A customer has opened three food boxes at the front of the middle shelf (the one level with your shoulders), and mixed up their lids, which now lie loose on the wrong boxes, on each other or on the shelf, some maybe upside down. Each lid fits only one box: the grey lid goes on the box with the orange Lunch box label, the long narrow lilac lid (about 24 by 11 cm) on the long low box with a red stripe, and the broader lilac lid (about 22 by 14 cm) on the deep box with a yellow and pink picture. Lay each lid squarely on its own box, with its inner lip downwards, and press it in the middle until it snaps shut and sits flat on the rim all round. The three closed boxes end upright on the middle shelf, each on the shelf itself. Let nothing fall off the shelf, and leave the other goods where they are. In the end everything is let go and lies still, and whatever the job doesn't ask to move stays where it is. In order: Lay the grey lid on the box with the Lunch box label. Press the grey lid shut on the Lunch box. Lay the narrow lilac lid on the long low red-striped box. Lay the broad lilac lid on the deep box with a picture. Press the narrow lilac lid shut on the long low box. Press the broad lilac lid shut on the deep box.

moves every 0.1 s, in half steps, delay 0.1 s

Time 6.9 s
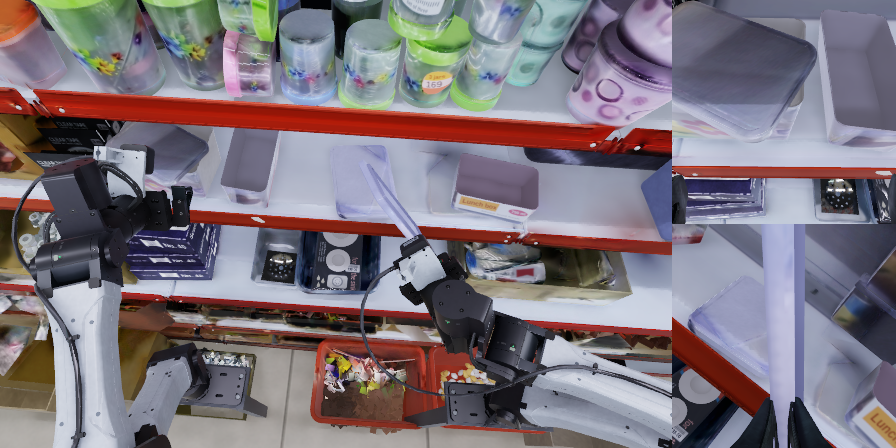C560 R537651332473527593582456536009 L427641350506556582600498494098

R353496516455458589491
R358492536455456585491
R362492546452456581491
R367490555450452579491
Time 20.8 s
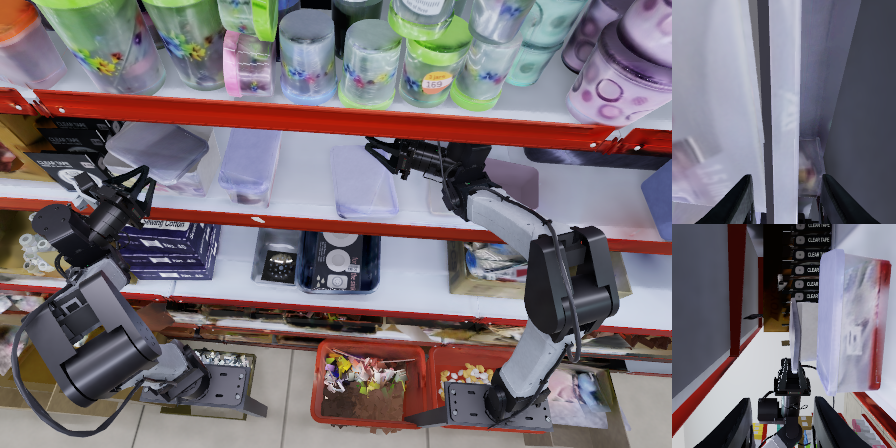C560 R523644384406500535502600503031 L412654369539499592500400499033

R596530461488488503500 L502496498
R550528467488488503500 L502494498
R521528475486490501500
R503528484488492501500
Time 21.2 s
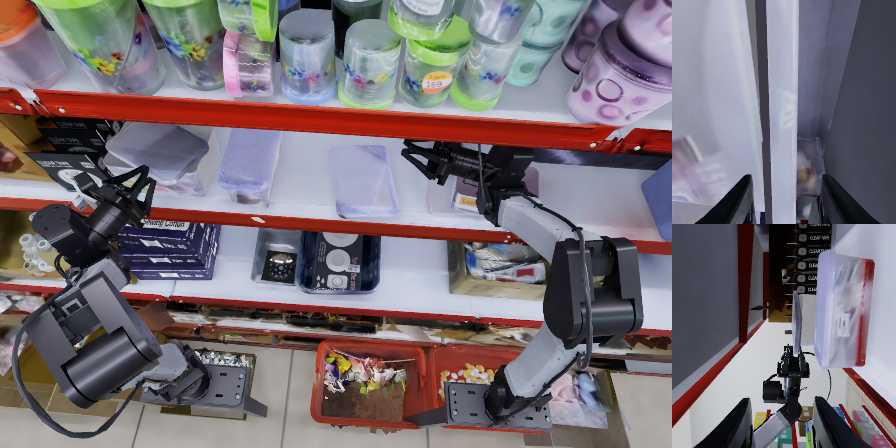C560 R539644381405499531500600504031 L412653369539499592500400499033

R501526490488496501500
R504526494490500501500
R504526496490500501500
R504522498490502501500
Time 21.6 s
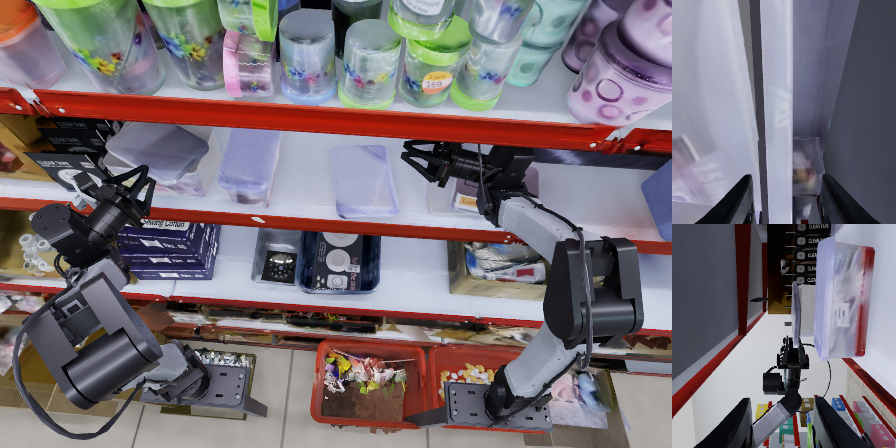C560 R538645379404499529500600502031 L412653369539499592501400499033

R504514500
R504510500
R502504502
hold
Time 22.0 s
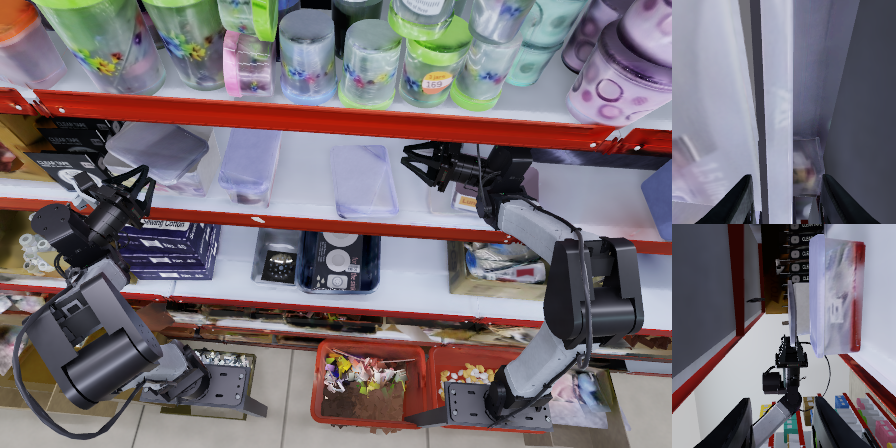C560 R539647379404500529500600498031 L412653369539499592501400499033

hold
hold
L500500500500500500473
L500502500500500500473
L498502500500500500489
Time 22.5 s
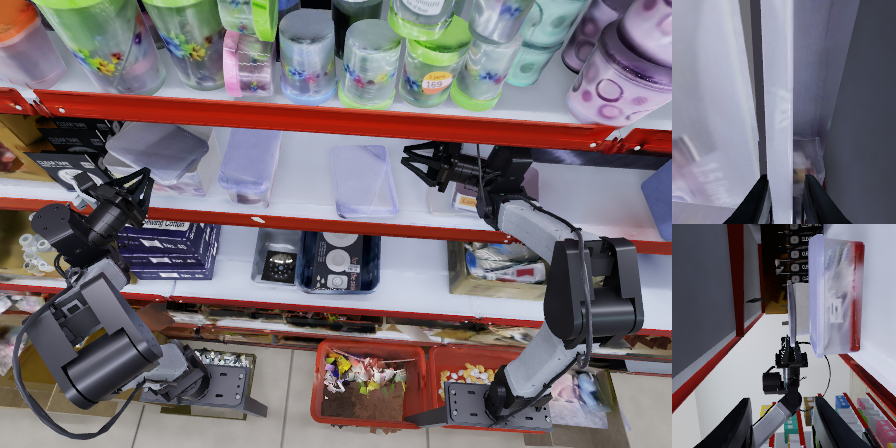C560 R539648378404500529500600498031 L412653369539499592501400499013

L498502500
L500502500
L498502500
L500486502
L500470502500502498500
L526462501502512500500
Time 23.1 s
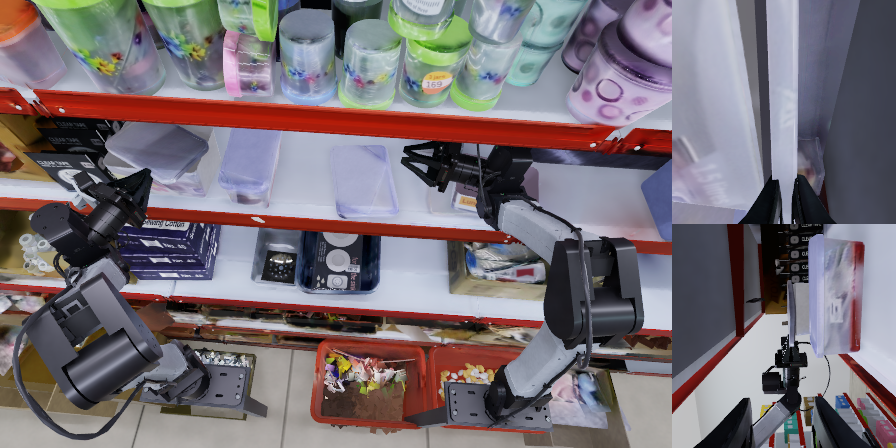C560 R539648378404500529500600498031 L412653369539499592500400499008

L552458501504520502500
L598466501502538502500
L630472501500550502500
L648478500500558504500
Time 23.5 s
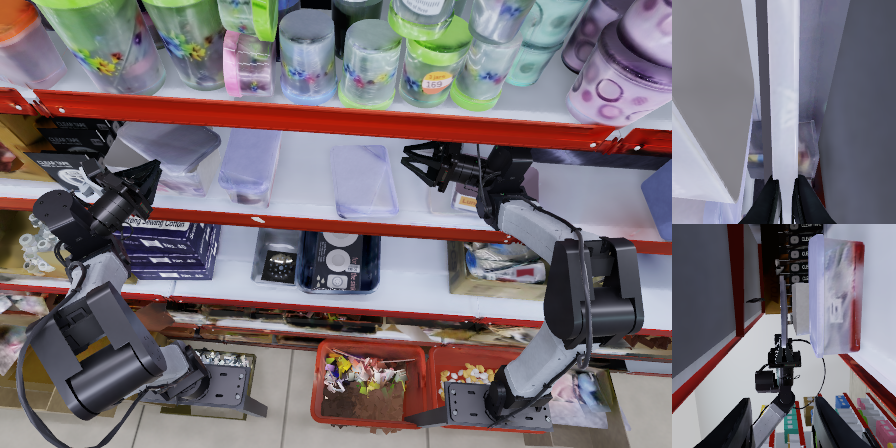C560 R539648378404500529500600498031 L421647370550499587500400499008

L650482498502560506500
L648484496506560506500
L646492496504560504500
L644506500500560500500
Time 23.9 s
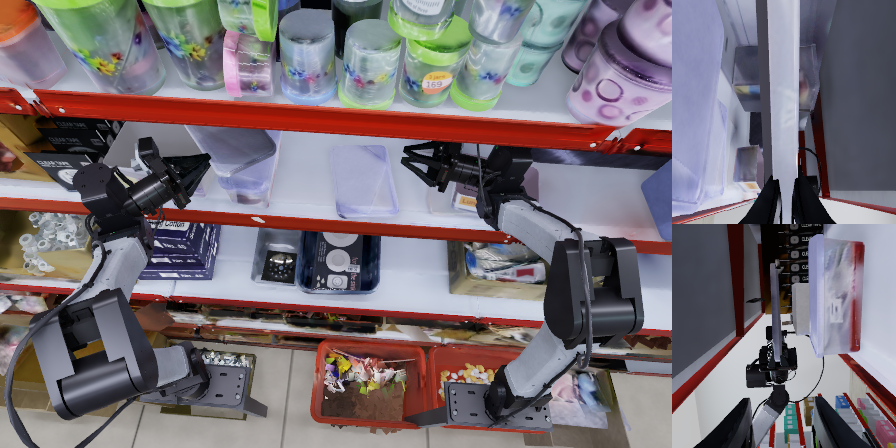C560 R539648379404500529500600498031 L447643371575499566502400497008

L642510502498560500500
L642512502496560498500
L642512500496558498500
L642514498494556498500
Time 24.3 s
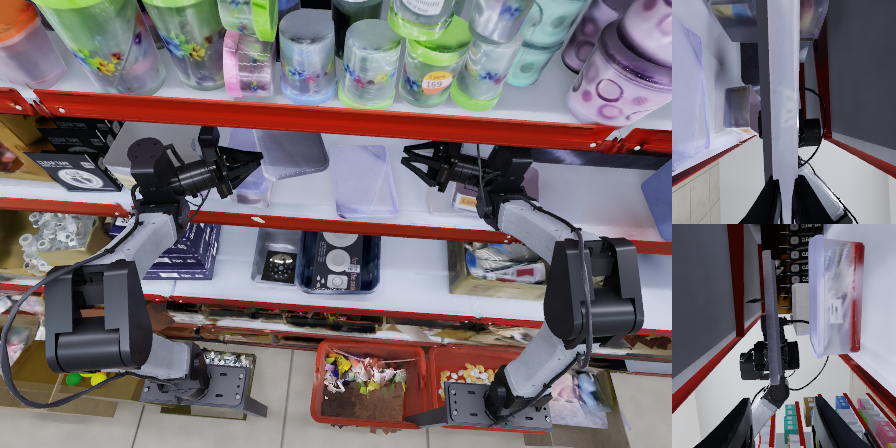C560 R539648379404500529500600498031 L472643372593499537501400496008

L640516496492552498500
L618514498494536498500
L594514497494524498500
L552512501494510500500
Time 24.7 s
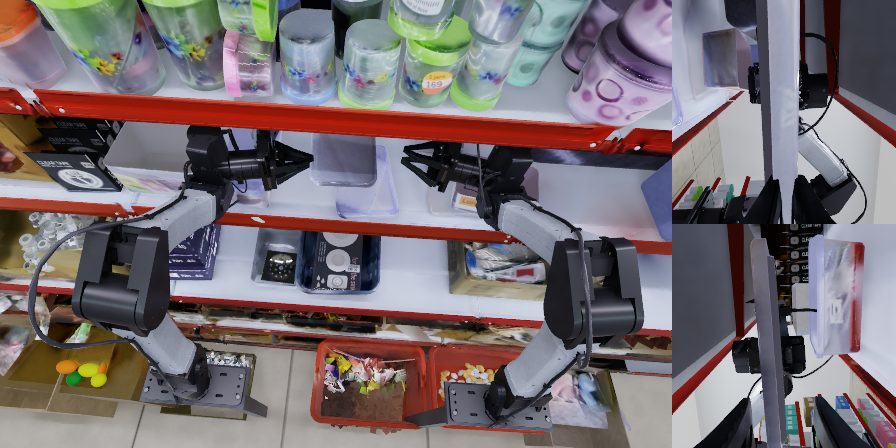C560 R539648379404500529500600498031 L495644371599499511499400496008

L522510507494502500500
L505510512494498500500
L503512510494498500500
L503512510494498500500
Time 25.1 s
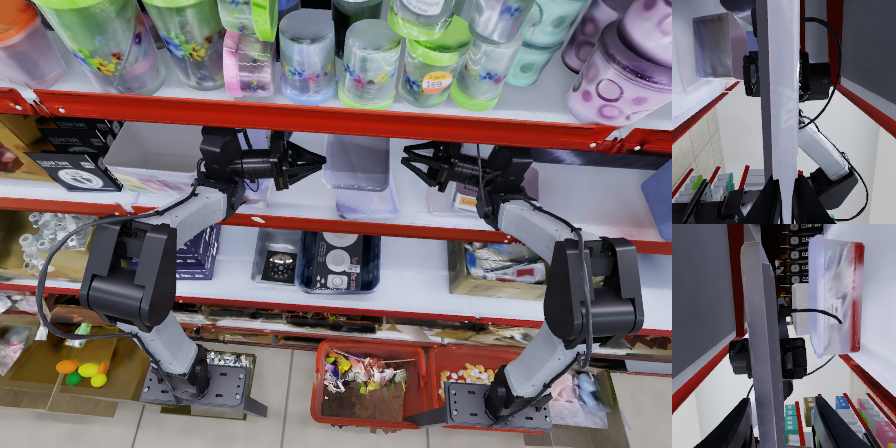C560 R539648379404500529500600498031 L499644370600498507499400496008

L503514510494498500500
L502512508494498500500
L502508506
hold
hold
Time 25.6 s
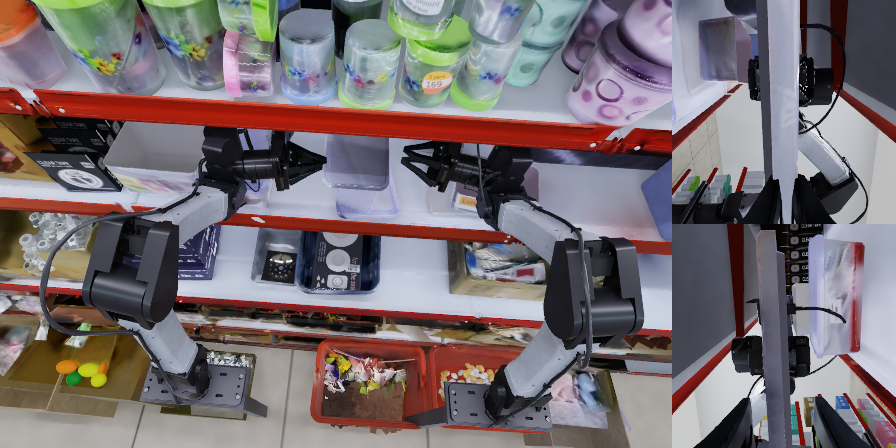C560 R539648379404500529500600498031 L499646371600499509499400499008

hold
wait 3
R478498507
R457494514500498500500
R451494519
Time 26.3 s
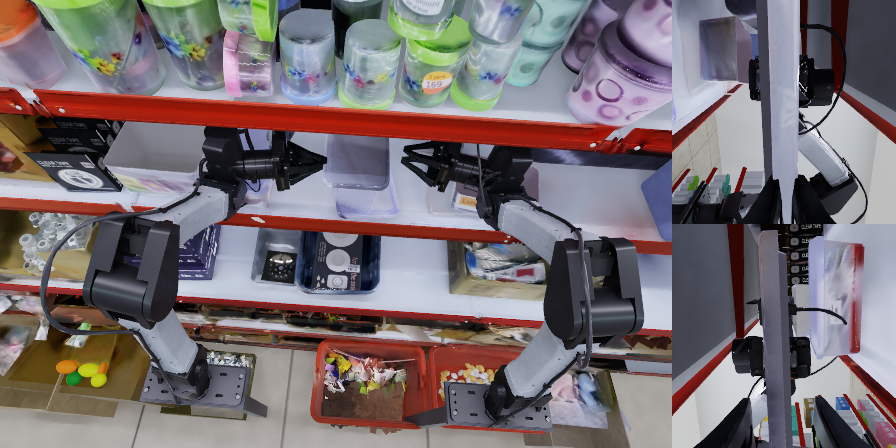C560 R538647379404500530500600498031 L499646371600499509499400499008

R447498521
R461514524
R471524524492502500500
R479526519492500500500
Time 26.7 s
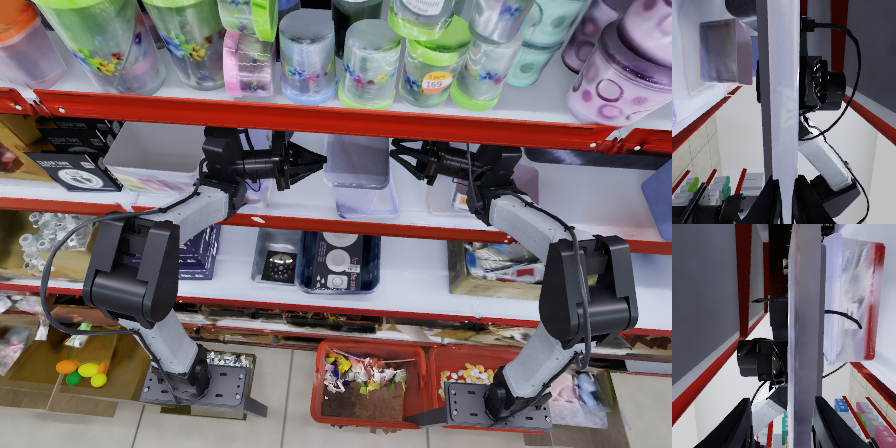C560 R532643380404499529499600501031 L499646372600499510499400499008

R479524513492498500500 L500498496
R481522511492496500500 L500498494
R480522509492496500500 L500498494
R480522509492496500500 L500498494
R480522509492496500500 L500498494
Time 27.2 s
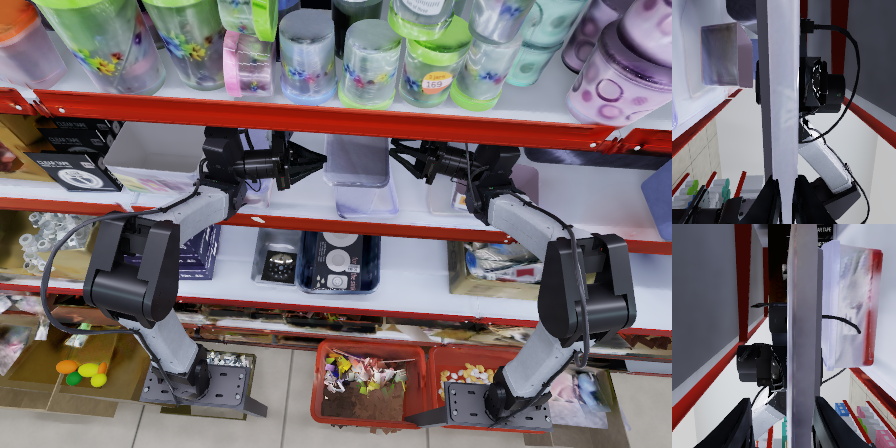C560 R532644381405499531499600501031 L499646372599499511499400499009

R482522505492496498500 L502498492
R486520503494498498500 L503498490
R490518499494498498500 L505498490
R506502504
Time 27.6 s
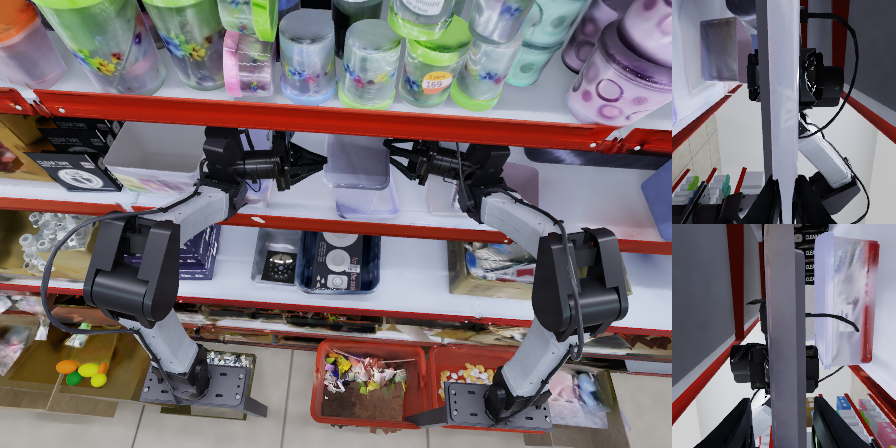C560 R528647381404500528499600498031 L500646371600499508499400499009

R514494505 L494498506
R514492505 L494498506
R510492501 L494498506
R508492502 L496498506
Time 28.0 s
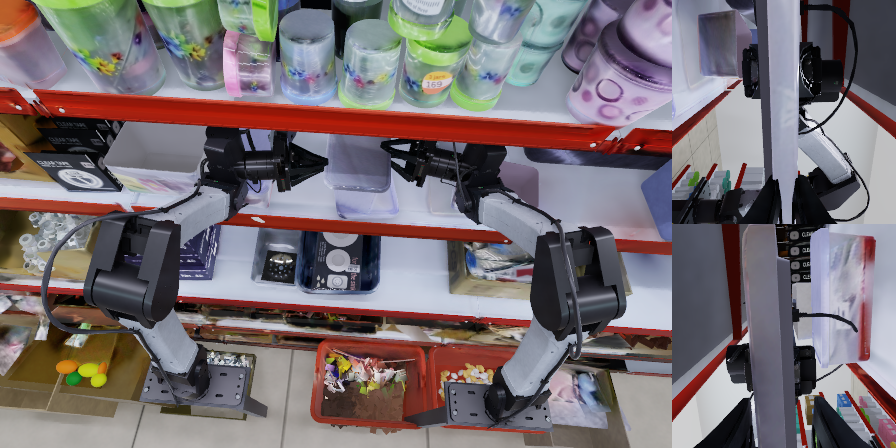C560 R528648381404501527500600497031 L500646371600499507499400499009

R508492502 L496498506
R508492500 L496498504
R504492500 L498498504
R502492498
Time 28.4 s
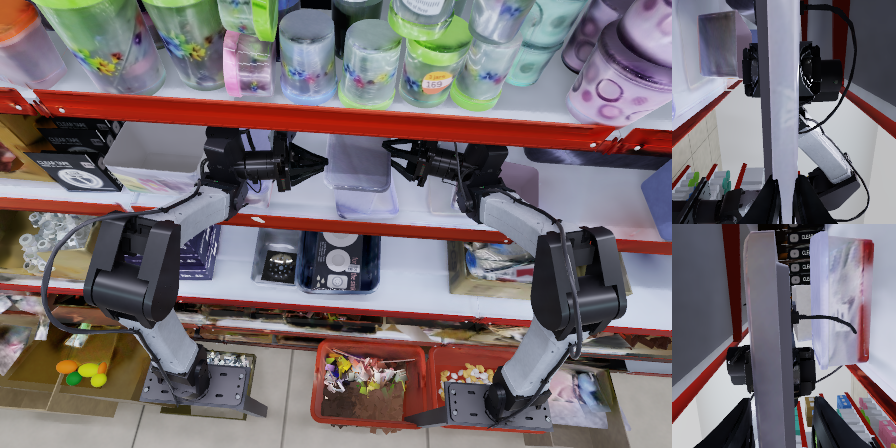C560 R528648382404501528500600497031 L500646371600499507499400499009

R500492498
R500492498
R500492498
R500492498
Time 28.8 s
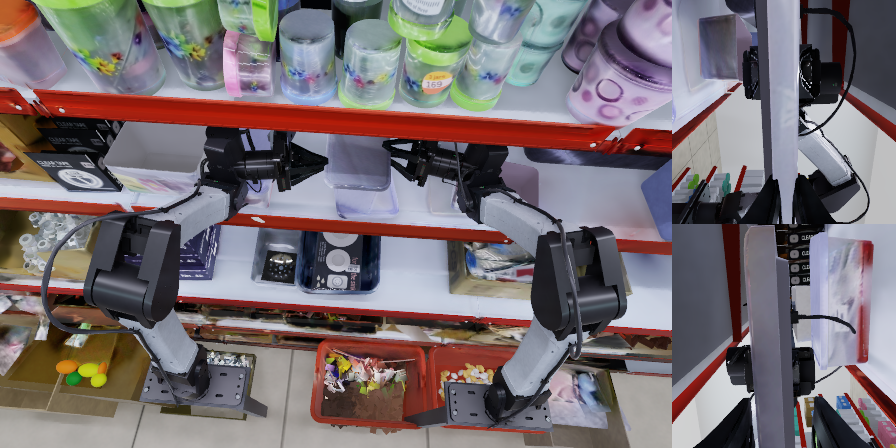C560 R529648382404501528500600497031 L500646371600499508499400499009

R500494498
R500494498
hold
hold
hold
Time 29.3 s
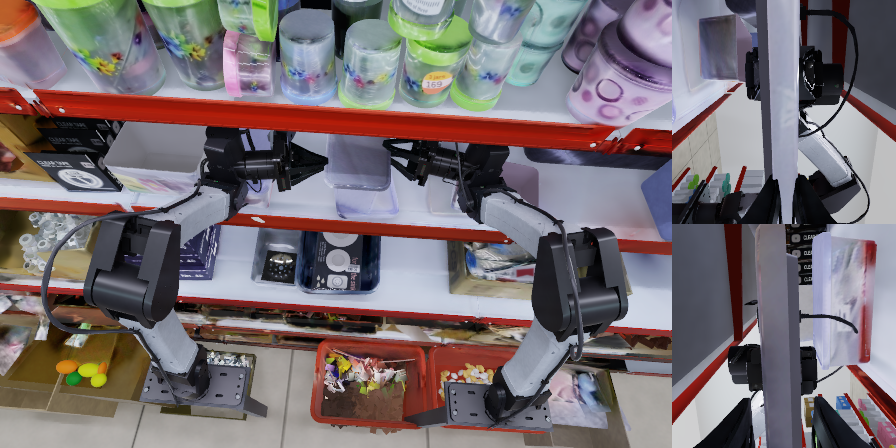C560 R529647382404500528500600498031 L500646371600499508499400499009

hold
R508500500500500500495
R514498499500500500495
R514498499
R508500496
R500504494
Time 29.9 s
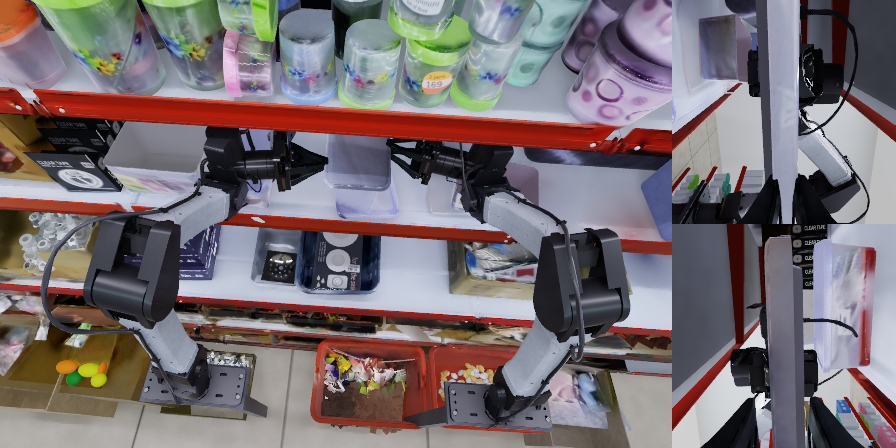C560 R531646382405500530500600498027 L500646371600499508499400499009

R498506494
R500506494
R500506494
R498506496
R500506496
R500506496498496500479
R498506496498498500479
